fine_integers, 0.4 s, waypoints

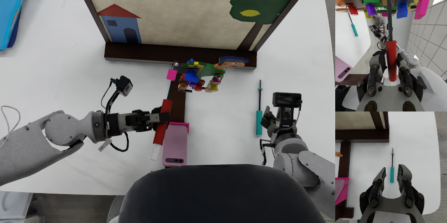R 361 -289 152, 74 -1 -68, -3 -100 -2, 32. L 307 39 312, 16 -99 -1, 0 -1 100, 26. Camera 193 31 1072, 17 0 -99, 1 -100 0
36120,-28893,15206,-28718,590,-12618,3231,30740,3945,31188,15759,1267,1215,2593

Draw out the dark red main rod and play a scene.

36124,-28951,15226,-28752,584,-12609,3356,30148,3424,31224,15617,1692,1368,0
